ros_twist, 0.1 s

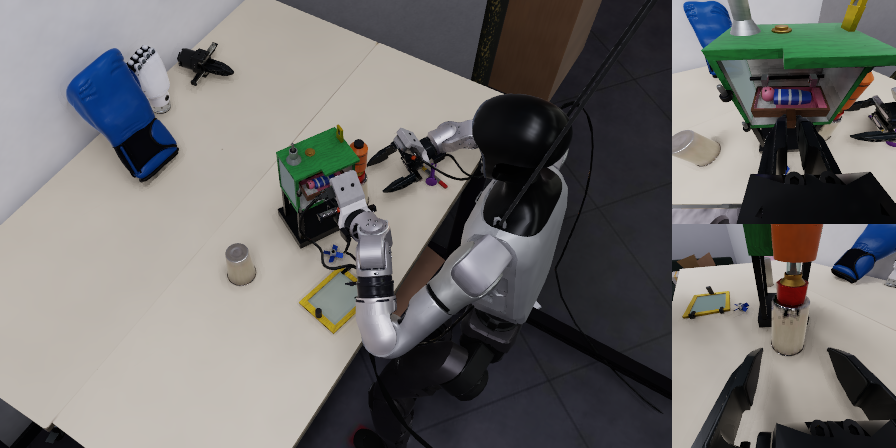R 307 -113 48, 54 79 -30, 83 -56 0, 75. L 324 62 166, 79 -48 -38, -52 -85 -1, 10. Camera -96 729 1237, 29 -48 -83, -85 -52 0

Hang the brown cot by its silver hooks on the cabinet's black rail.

right_twist: {linear: {x: 0.000, y: 0.000, z: 0.000}, angular: {x: 0.00, y: 0.00, z: 0.00}}
right_gripper: {position: 0.076}
left_twist: {linear: {x: 0.010, y: -0.014, z: 0.001}, angular: {x: -0.01, y: 0.01, z: 0.08}}
left_gripper: {position: 0.000}
